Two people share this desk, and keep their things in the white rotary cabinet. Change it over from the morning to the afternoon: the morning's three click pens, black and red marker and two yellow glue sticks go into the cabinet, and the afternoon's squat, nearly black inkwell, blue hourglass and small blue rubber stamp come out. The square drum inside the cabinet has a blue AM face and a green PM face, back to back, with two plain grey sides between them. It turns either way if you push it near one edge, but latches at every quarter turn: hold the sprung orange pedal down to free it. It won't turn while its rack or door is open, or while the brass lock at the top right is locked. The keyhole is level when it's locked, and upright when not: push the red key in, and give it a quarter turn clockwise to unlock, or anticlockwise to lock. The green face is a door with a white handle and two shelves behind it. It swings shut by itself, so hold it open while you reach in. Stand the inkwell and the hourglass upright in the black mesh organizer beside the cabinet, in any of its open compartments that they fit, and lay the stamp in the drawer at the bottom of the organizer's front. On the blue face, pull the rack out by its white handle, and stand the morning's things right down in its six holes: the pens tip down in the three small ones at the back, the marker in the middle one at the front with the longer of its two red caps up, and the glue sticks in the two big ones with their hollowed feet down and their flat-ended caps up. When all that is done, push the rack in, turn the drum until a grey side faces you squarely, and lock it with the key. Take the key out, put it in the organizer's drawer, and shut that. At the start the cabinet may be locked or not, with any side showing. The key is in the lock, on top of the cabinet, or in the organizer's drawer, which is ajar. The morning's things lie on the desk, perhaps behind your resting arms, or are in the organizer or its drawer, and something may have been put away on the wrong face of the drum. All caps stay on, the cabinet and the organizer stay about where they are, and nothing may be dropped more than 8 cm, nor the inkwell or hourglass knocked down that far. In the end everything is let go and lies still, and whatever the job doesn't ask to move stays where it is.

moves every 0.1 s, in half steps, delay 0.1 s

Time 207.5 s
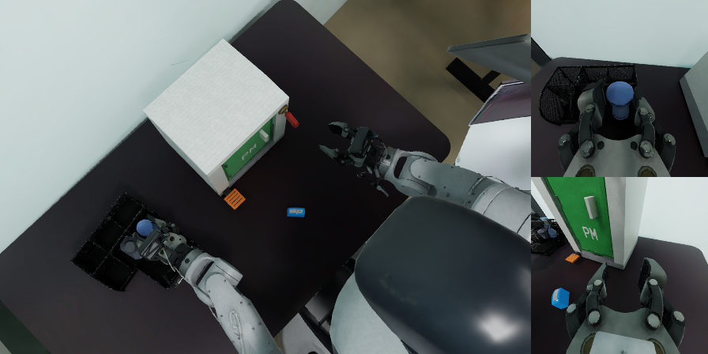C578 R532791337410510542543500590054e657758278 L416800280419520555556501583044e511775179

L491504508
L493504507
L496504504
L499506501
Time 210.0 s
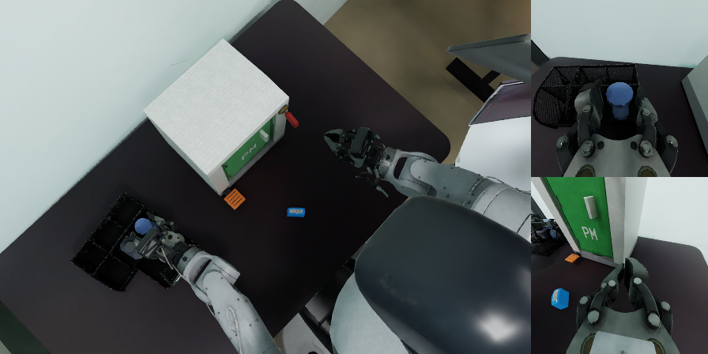C578 R532791337410510543543500590000e657759278 L414802281419520555556501583053e511775181

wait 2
R475486494499504501500 L520494486
R448472486500506503500 L540488473
R441462481503504506500 L545492469
R440462483503506506500 L547498483500504494500
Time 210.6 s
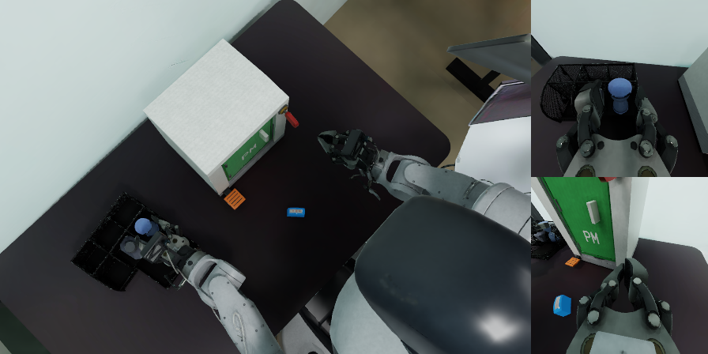C578 R528790336411511545546500589000e654761277 L418800278419519555556501583053e513775178

R437462483501508504500 L552502494500506492500
R440460483500506506500 L550502500500506492500
R440462486501504507500 L555512517502512484500
R435462487501506507500 L560518534503516477500
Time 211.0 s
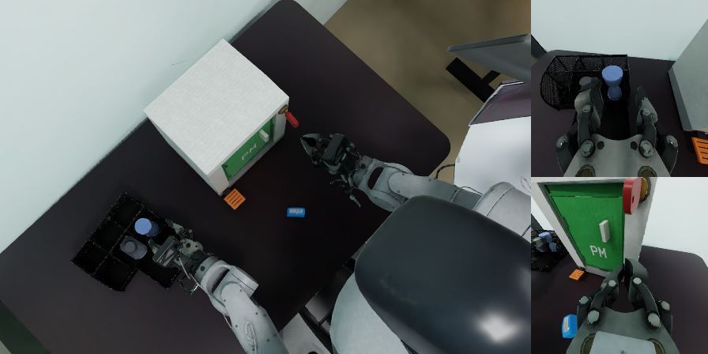C578 R515783333414508550550499587000e645768276 L428800277422524558559496581053e518774173

R445470489500506506500 L551516531503514480500
R457480504 L550514532503514480500
R466492519 L557518537503516477500
R472496523 L551514534505514482500
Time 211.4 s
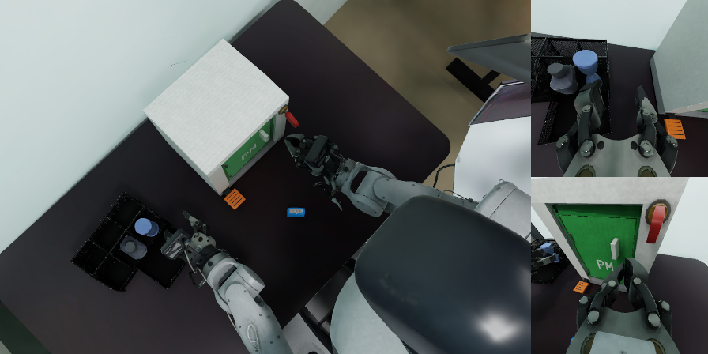C578 R506778332415506553553501585000e636773276 L439804283433534566566485574053e520774172

R486498511 L551516534505514482500
R494498503 L560520537505516476500
L551516534503514480500
L549514534505514482500
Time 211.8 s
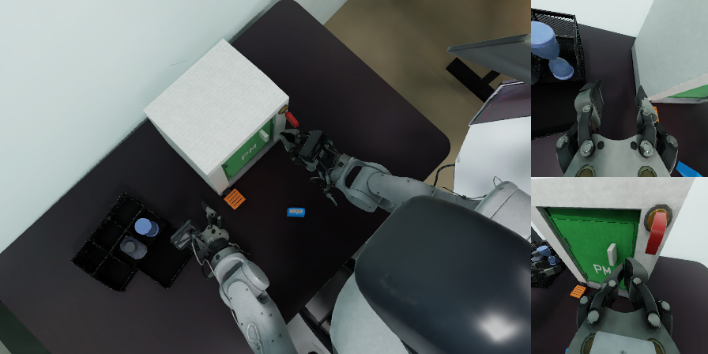C578 R503778334415505553553501585000e633775277 L450807290446540574570472566053e521774174

L558518538503516477500
L553518533503514480500
L551514534503514480500
L551520534502516479500
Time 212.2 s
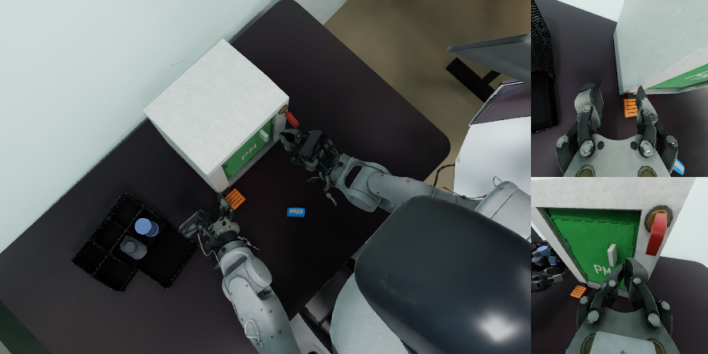C578 R503778334415505553553501585000e632775277 L460810297460545580571460558053e521775176

L549516534505514482500
L532524522503508489500e508502517
L521530513500506492500
L511530506500502494500
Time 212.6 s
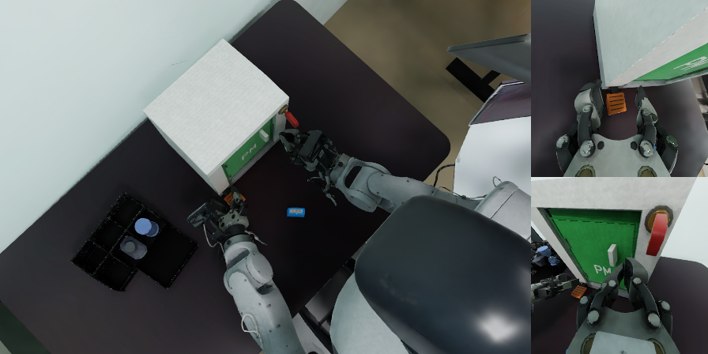C578 R503777334415505553553501585000e632775277 L468813303472546584571451551053e521775179

L504520504
L504518502
L501516501
L501516501
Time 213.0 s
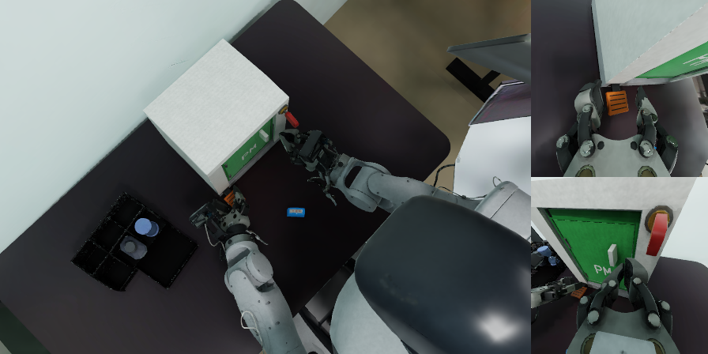C578 R503777334415505553553501585000e632775277 L469818303474547584571450550053e522775181

L501514501
L503514500
L503516500
L503510500
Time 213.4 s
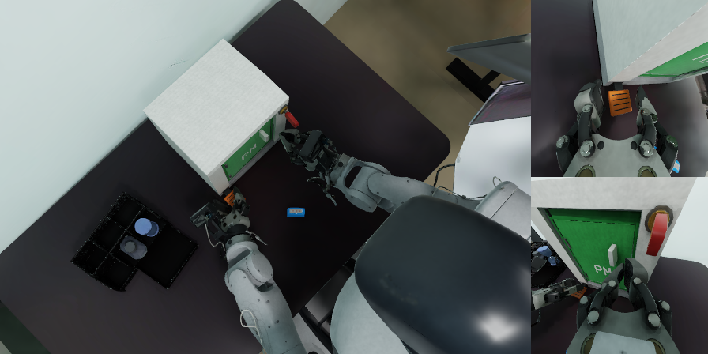C578 R503777334415505553553501585000e632775277 L469821303474547584571450550053e522775181

L503504503
hold
hold
hold
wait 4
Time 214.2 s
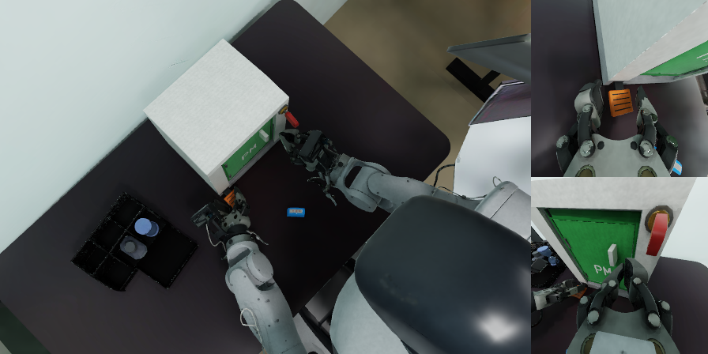C578 R503778334415505553553501585000e632775278 L469822304474547584571450550053e522775181

R477500511
R456500523
R458496502
R470496474
R476500457
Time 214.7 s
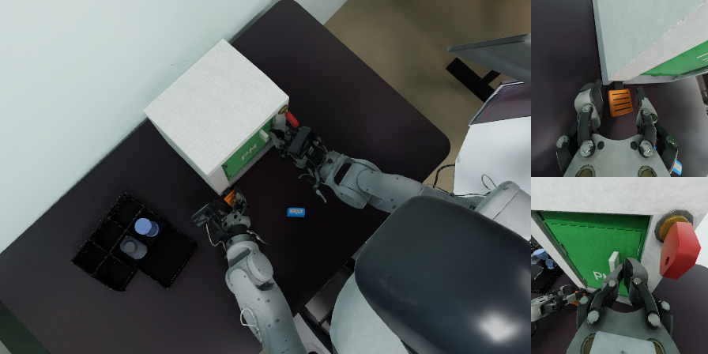C578 R497778336415505553553500585000e626777279 L469822304474547584571450550053e522775181

R477500456
R468500443
R455500429499490501500
R448498431499490501500
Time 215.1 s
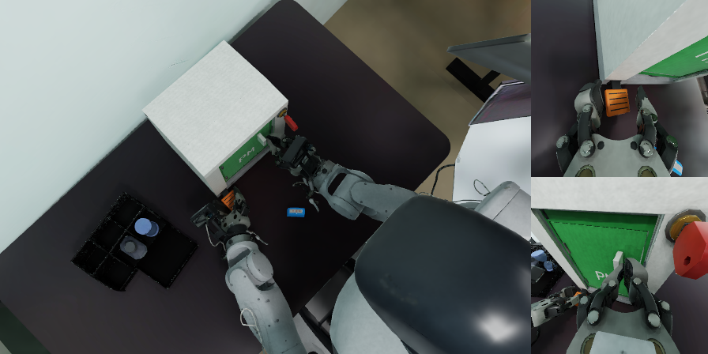C578 R495778332418505557557499582000e623778276 L468822303473547584570450551054e521775181

R441498429497488500500 L513498505
R436498426496486501500 L522496509502508496500
R434504425496486501500 L531496512502508496500
R500500500500500500500 L500500500500500500500
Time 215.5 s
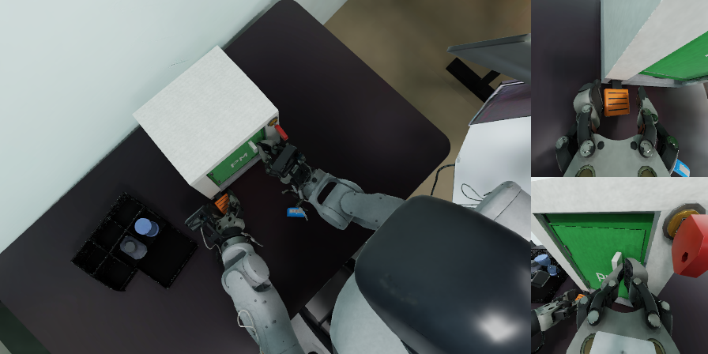C578 R489775327419503559559499581000e617779274 L464823301470548582570452553056e521775181

R500500500500500500500 L500500500500500500507
R504500499 L504500502
R493482484501492504500 L508500503
R502482490501492504500 L510498505
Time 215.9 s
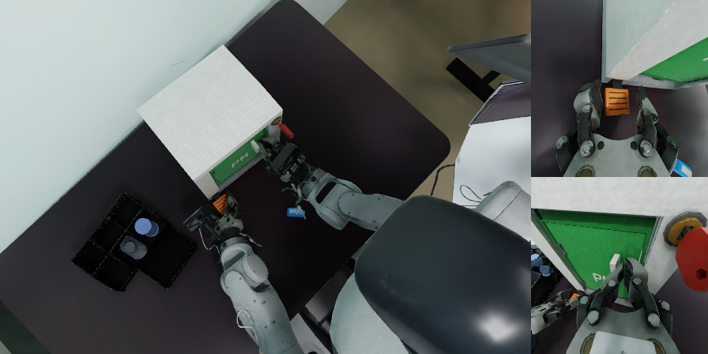C578 R490778330422505562562498578000e617779273 L463823301469548582569452554055e520775181

R502484490501494504500 L510498505
R499490493 L510500505
R499494496 L510500505
R499496496 L510498505
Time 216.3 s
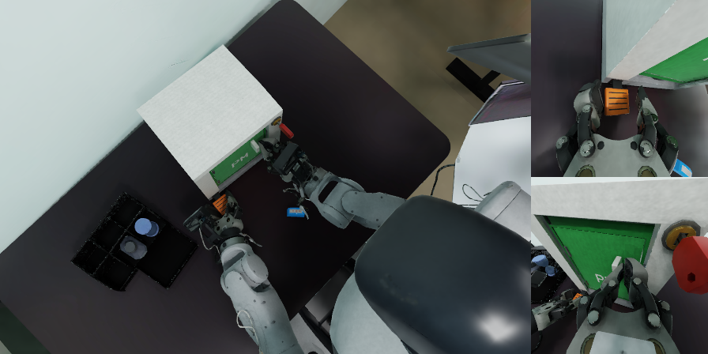C578 R491776329420503560560499580000e619779273 L463823301469548582569452554055e520775181

R520494475 L503486500
R544492456 L497474497
R541498464 L494474497
R547492477 L492470497
R561476483500498500500 L487466495
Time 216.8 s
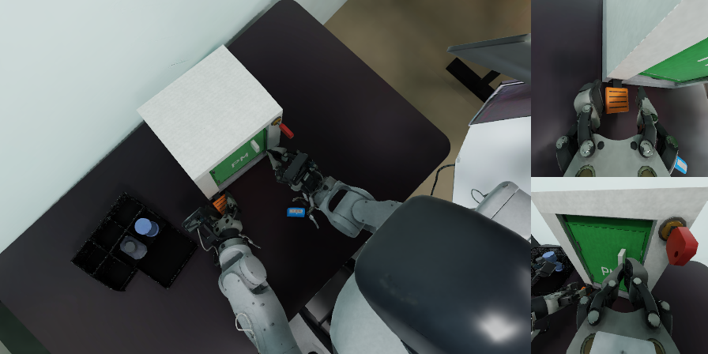C578 R496775323419503559559500581000e624778270 L463822300470549582569452554055e520775180

R563476485 L486466497
R559474499499498499500 L483468488503512500500
R561468509 L482470478503522500500
R552464523 L473474465501528501500
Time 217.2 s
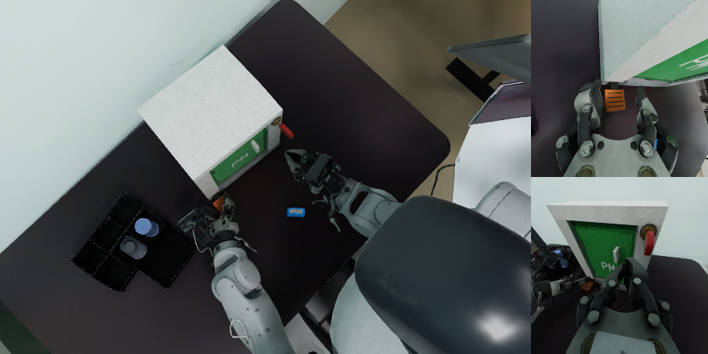C578 R508769321418503558558501582000e636773270 L462816298477548585572450548054e517775177

R540470528 L474478464500532500500
R522482520 L467482468500532500500
R510494507 L465484472500532500500
L459488486500530500500
